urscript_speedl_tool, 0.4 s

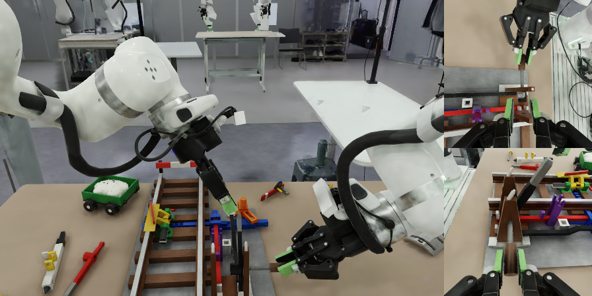R 116 472 471, -86 50 -3, -4 -1 100, 17. L 11 366 514, 52 80 -31, 6 -40 -92, 23. Camera 557, 0 43 90, 100 1 0

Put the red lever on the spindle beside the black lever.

speedl(in_tool([0.000, 0.000, 0.000, 0.00, 0.00, 0.00]), a=5) # right
rq_move(254) # right
speedl(in_tool([-0.093, 0.001, -0.043, 0.24, -0.11, -0.36]), a=5) # left
rq_move(185) # left
